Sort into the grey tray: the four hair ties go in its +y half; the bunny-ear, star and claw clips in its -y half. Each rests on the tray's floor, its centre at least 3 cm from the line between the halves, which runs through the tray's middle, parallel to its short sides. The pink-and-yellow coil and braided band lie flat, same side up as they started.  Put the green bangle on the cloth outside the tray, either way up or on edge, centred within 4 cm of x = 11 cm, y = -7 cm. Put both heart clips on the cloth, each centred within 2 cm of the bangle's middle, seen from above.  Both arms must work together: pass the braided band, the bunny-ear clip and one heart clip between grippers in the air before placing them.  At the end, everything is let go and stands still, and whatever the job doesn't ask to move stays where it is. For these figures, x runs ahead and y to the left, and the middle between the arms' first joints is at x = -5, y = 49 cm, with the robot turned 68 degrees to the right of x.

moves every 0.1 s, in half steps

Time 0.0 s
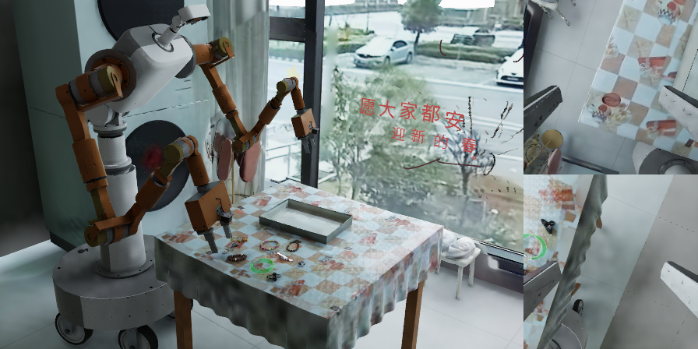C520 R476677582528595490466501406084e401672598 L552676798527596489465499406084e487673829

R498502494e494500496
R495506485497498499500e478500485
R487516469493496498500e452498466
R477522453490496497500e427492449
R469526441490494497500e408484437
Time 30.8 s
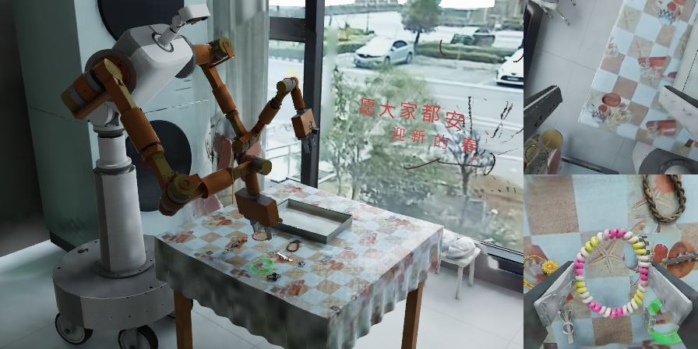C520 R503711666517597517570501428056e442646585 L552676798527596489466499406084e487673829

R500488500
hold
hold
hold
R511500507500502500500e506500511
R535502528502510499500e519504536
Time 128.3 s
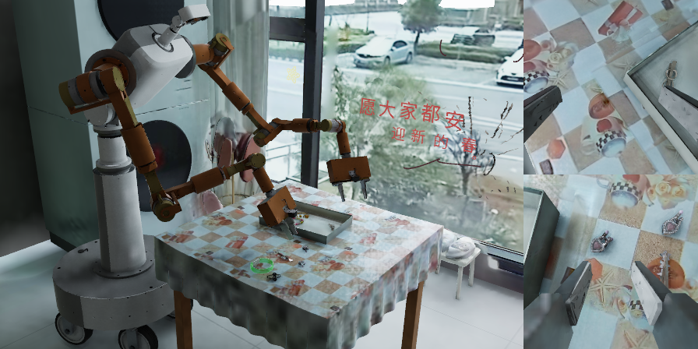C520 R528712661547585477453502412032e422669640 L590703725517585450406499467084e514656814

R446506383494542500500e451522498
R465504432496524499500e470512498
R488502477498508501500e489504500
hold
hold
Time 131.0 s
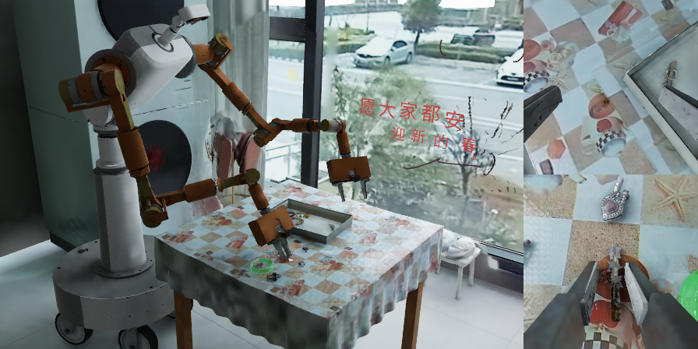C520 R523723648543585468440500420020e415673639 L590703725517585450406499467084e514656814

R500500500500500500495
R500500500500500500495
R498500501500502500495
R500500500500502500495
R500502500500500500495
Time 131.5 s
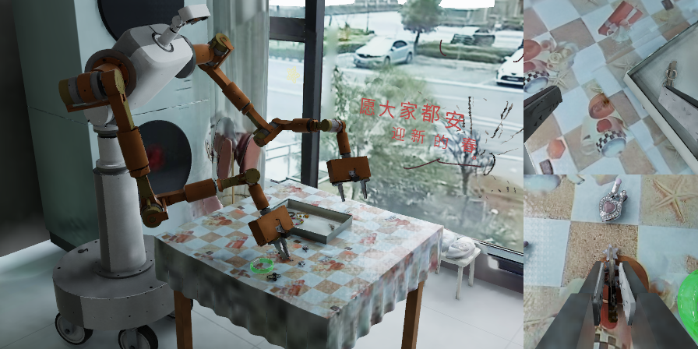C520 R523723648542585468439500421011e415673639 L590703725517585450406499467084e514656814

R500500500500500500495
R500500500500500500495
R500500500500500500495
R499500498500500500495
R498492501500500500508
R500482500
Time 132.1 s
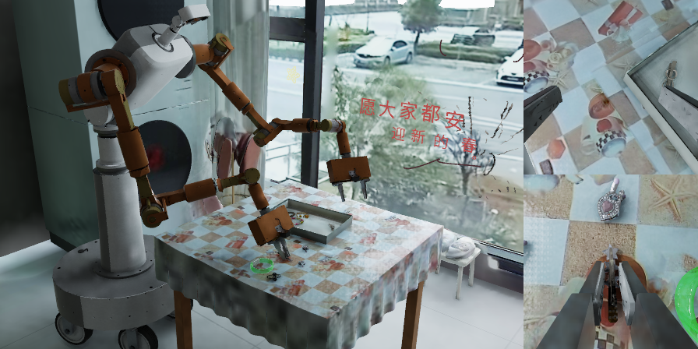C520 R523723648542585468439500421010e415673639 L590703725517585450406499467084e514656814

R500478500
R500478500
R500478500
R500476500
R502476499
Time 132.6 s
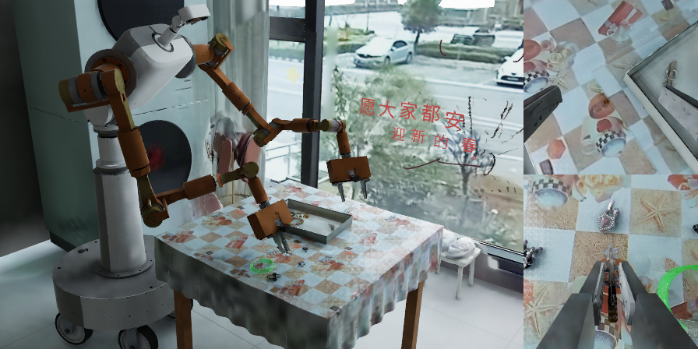C520 R522716647542585467439499421010e415672639 L590703725517585450406499467084e514656814

R502476499
R500476500
R501476502
R500478500
R502478499
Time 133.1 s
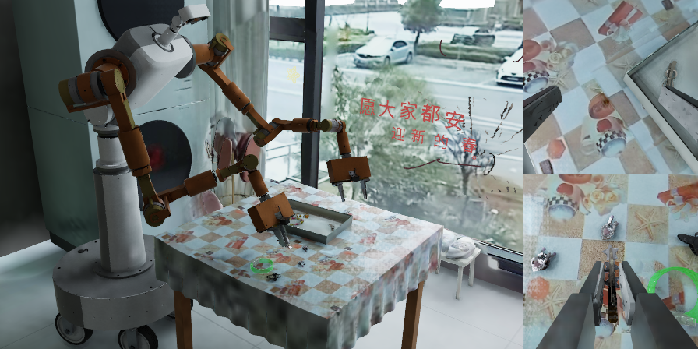C520 R522710647542585467439499421010e417672640 L590703725517585450406499467084e514656814

R502488499
R500496500
hold
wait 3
R512502515500492500500e508496497
R543504557503470501500e532488493
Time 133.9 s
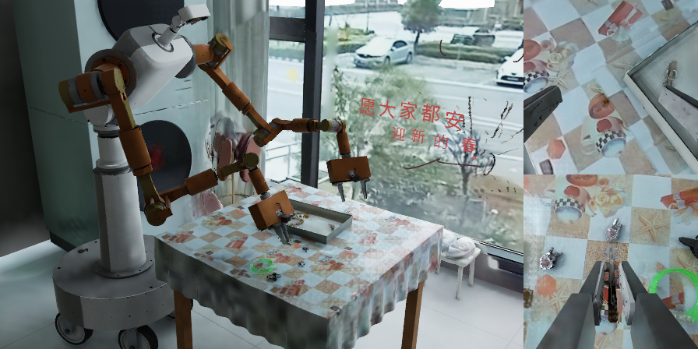C520 R525709651543585471444500417010e420670639 L590703725517585450406499467084e514656814

R576506600503446503500e560474489
R595506630503430503500e582460486
R598502639503424501500e594448484
R590496627502426499500e595440481
R581490603501434496500e591436481
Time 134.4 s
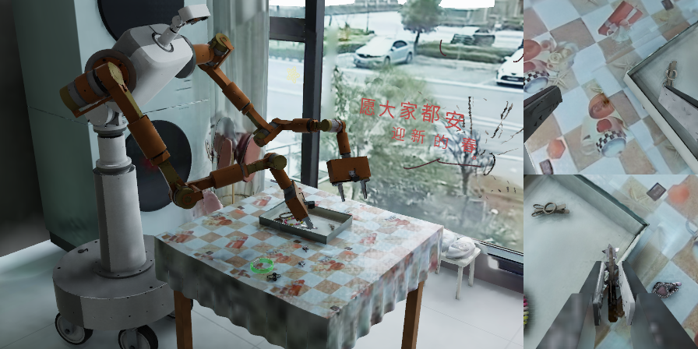C520 R548711686550586506509502400010e440659636 L590703725517585450406499467084e514656814

R570486573500448494500e579438483
R554486545499464496500e559448488
R533488520499480496500e536466494
R513494506499494498500e513488495
R503498501
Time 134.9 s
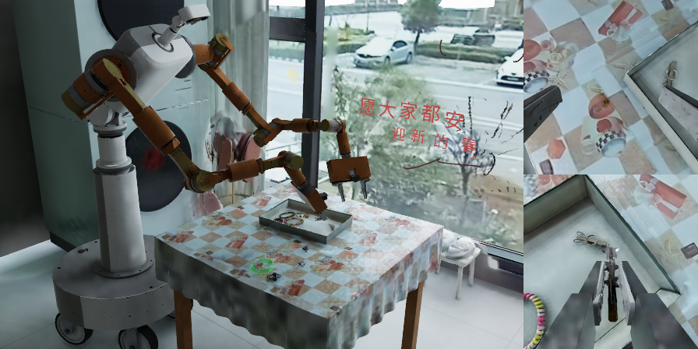C520 R558708694550585517532500405010e452649633 L590703725517585450406499467084e514656814

hold
hold
hold
R500510500
R500518500
R500520500
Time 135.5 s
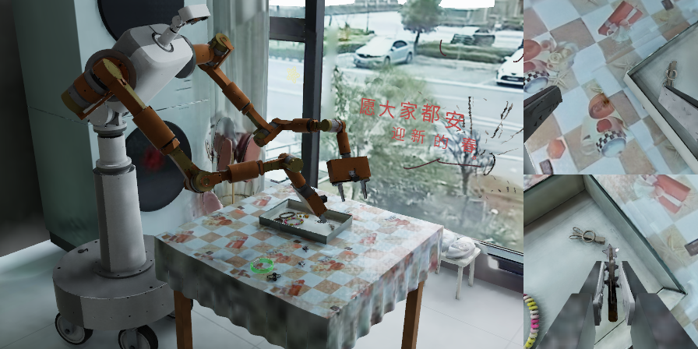C520 R558711694550585517532500405010e452650633 L590703725517585450406499467084e514656814

R501520502
R501520502
R498520501
R498520501
R500520500
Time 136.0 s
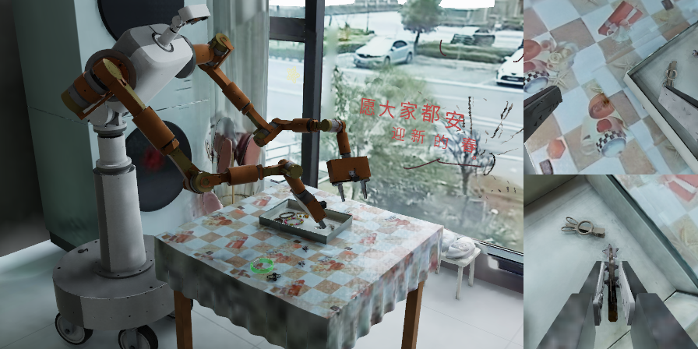C520 R558716694550585517532500405010e451650634 L590703725517585450406499467084e514656814

R500520500
R500518500
R501514502
R501510502
R500506500
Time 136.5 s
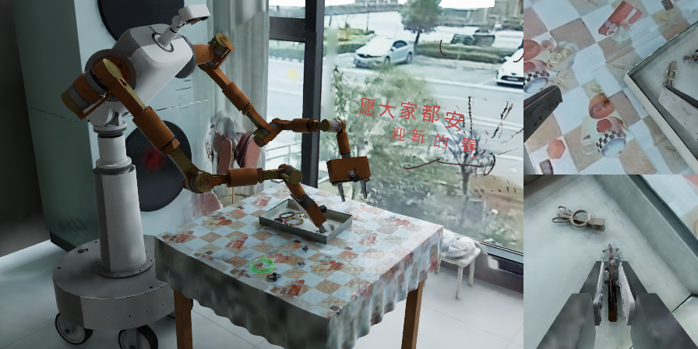C520 R558720694550585517532500405010e451650635 L590703725517585450406499467084e514656814

R500506500
R500504500500500500514
R500500500500500500514
hold
hold
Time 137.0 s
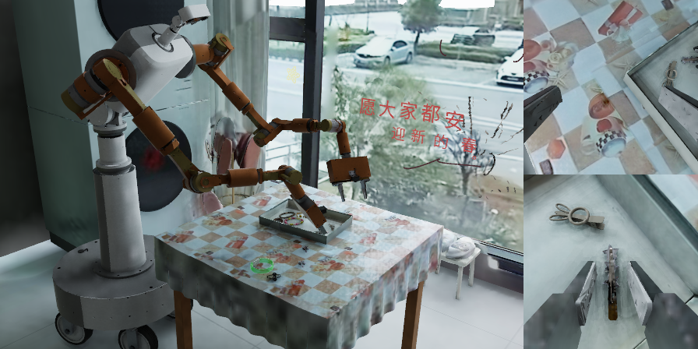C520 R558721694550585517532500405024e451650635 L590703725517585450406499467084e514656814

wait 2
R500490500
R500480500
R500476500
R500476500
R500474500
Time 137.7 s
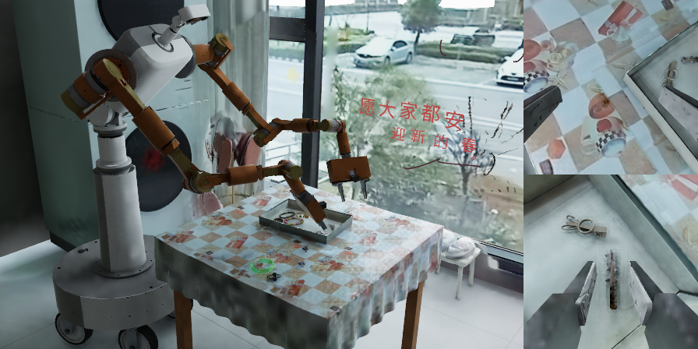C520 R557716695550585517532500405024e451650635 L590703725517585450406499467084e514656814

R500474500
R500474500
R500474500
R500474500500500500531
R500474500500500500531
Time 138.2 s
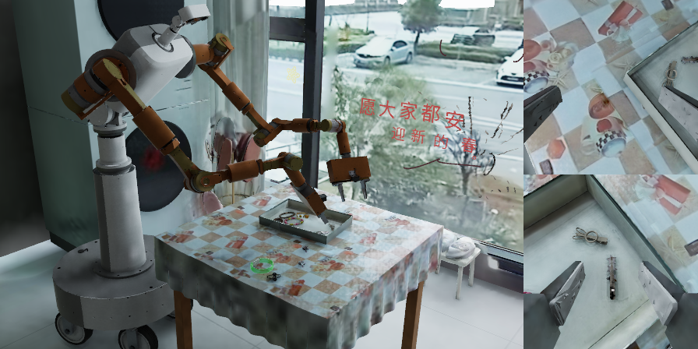C520 R557709695550585517532500405050e452650633 L590703725517585450406499467084e514656814

R502484499502500499511
hold
hold
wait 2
R498504488498498501500e500500487
R493510451496494501500e498502452
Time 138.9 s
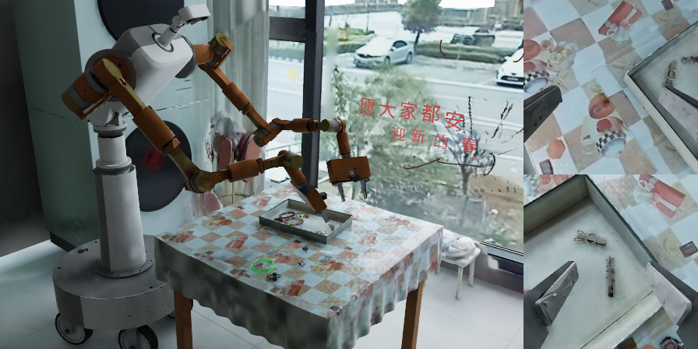C520 R557707694550585518532501405055e452649632 L590703725517585450406499467084e514656814

R488514407497490503500e495502406
R476518371496486506500e488496371
R459520349494484506500e479488350
R445518343493482509500e470476343
R434514349493482511500e464466351
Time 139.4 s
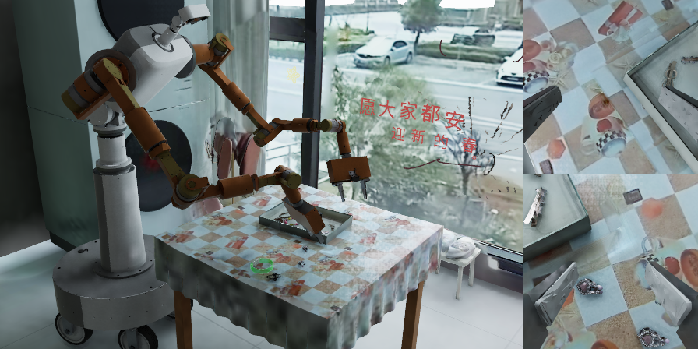C520 R547712657541589521548499412055e447646595 L590703725517585450406499467084e514656814

R429506370496484512500e460462370
R438502401497488510500e465466400
R462502439498494505500e477476440
R485502476e492490477
R499500496
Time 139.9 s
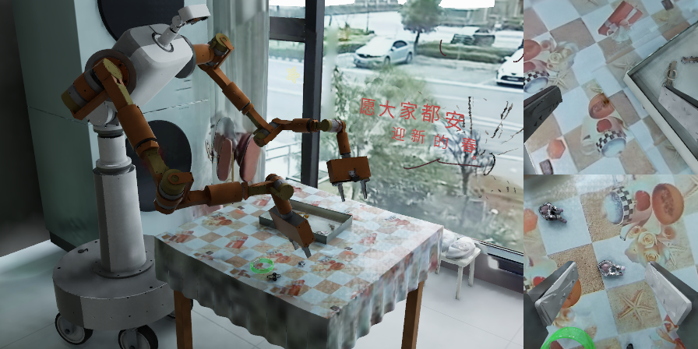C520 R536713639534592522554500416055e441640576 L590703725517585450406499467084e514656814

hold
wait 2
R500508500500508500500
R503518501500516500500
R504522501502518499500
R503520501502520499500
